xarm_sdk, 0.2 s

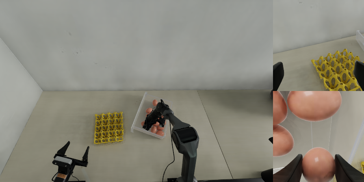R 371 -130 66, -5 40 -92, -91 35 20, 42. L 182 254 215, 97 -21 -12, -22 -97 -13, 99. Camera -49 -26 968, 63 -4 -78, -3 -100 3
right.set_servo_cartesian([370.6, -130.2, 66.2, 167.6, 20.4, -115.3])
right.set_gripper_position(362)
left.set_servo_cartesian([182.2, 254.2, 215.1, -132.9, -79.8, -59.7])
left.set_gripper_position(850)

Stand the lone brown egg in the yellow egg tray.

right.set_servo_cartesian([377.5, -116.2, 100.0, 173.7, 18.4, -107.4])
right.set_gripper_position(323)
